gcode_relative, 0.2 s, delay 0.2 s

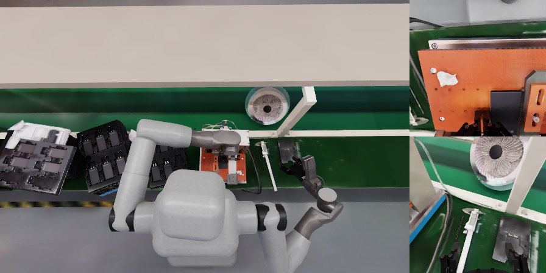R 263 -438 153, 76 32 -57, 38 -93 -1, 70. L 277 -156 123, -1 -5 -100, 2 100 -5, 3. Camera -7 -34 1206, 36 1 -93, 0 -100 -1

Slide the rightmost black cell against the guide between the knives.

T2 G91 G1 X-12.8 Y0.0 Z-0.1 A0.0 B0.0 C0.0 S2.1
